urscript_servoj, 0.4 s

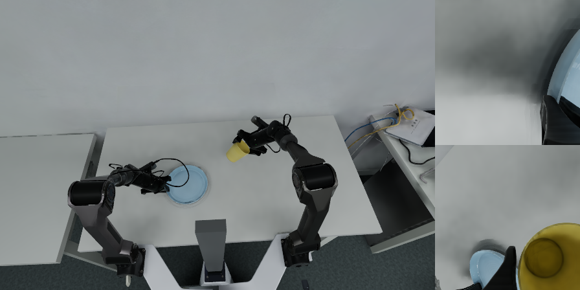R joints 7 104 -71 39 45 9, 403 -146 134, 29 48 -82, -34 -75 -56, 73. L joints -2 103 -40 -49 35 27, 279 191 21, 10 -44 -89, 17 -88 45, 4. Camera -160 -26 998, 55 -1 -83, -5 -100 -2
servoj([0.1253, 1.8146, -1.2395, 0.6768, 0.7856, 0.1518]) # right
rq_move(73) # right
servoj([-0.0306, 1.7924, -0.7058, -0.8502, 0.6124, 0.4706]) # left
rq_move(246) # left

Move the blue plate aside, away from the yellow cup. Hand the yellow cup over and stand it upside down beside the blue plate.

servoj([0.1502, 1.7799, -1.1571, 1.1438, 0.8864, 0.2414]) # right
rq_move(91) # right
servoj([-0.0063, 1.7576, -0.7131, -0.8013, 0.6480, 0.4263]) # left
rq_move(192) # left
